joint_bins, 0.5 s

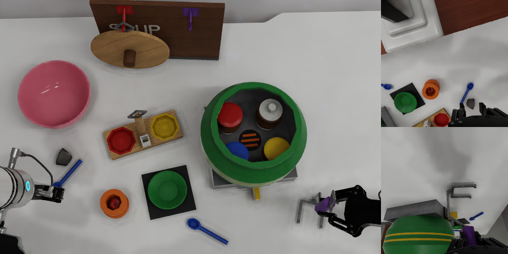R joints 6 86 -105 -39 -59 -84 -129, 241 -244 101, 22 82 -53, -97 26 -1, 20. L joints -35 -59 133 120 113 70 -49, 279 253 173, 18 -5 -98, 26 97 0, 32. Camera 99 11 1040, 31 -1 -95, -4 -100 0

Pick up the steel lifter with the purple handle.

131 130 128 138 128 126 123 0 128 128 128 128 128 128 128 132
